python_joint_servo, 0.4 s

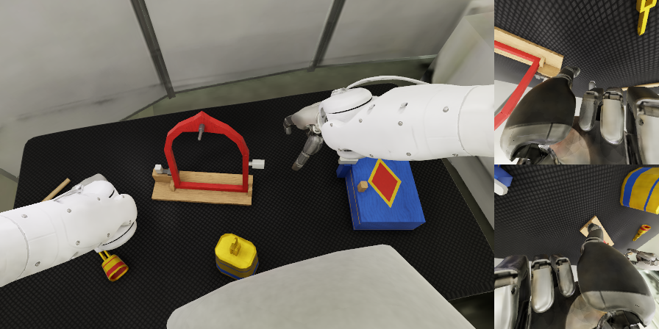R joints 131 -17 -72 92 -33 -2 -15, 518 -160 149, -11 9 -99, -97 19 13, 92, tips -58 -43 201, -57 -149 201, -20 -77 99, -1 -80 93, 17 -86 82. L joints 120 -24 -73 92 -21 -29 -39, 522 289 78, 10 -4 -99, 63 78 3, 36, tips -46 75 198, -46 121 199, -21 76 101, -1 78 95, 16 83 83. Camera 176 45 780, 46 -11 -88, -23 -97 0
right.servo_j([2.292, -0.305, -1.248, 1.600, -0.576, -0.040, -0.258])
right.gripper.move(0.092)
right.move_thumb(-0.058, -0.043, 0.201)
right.move_index(-0.057, -0.149, 0.201)
right.move_middle(-0.020, -0.077, 0.099)
right.move_ring(-0.001, -0.080, 0.093)
right.move_little(0.017, -0.086, 0.082)
left.servo_j([2.091, -0.423, -1.272, 1.611, -0.362, -0.499, -0.687])
left.gripper.move(0.036)
left.move_thumb(-0.046, 0.075, 0.198)
left.move_index(-0.046, 0.121, 0.199)
left.move_middle(-0.021, 0.076, 0.101)
left.move_ring(-0.001, 0.078, 0.095)
left.move_little(0.016, 0.083, 0.083)

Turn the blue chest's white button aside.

right.servo_j([2.310, -0.307, -1.417, 1.612, -0.814, -0.110, -0.207])
right.gripper.move(0.095)
right.move_thumb(-0.057, -0.043, 0.201)
left.servo_j([2.123, -0.249, -1.404, 1.701, 0.233, -0.777, -0.691])
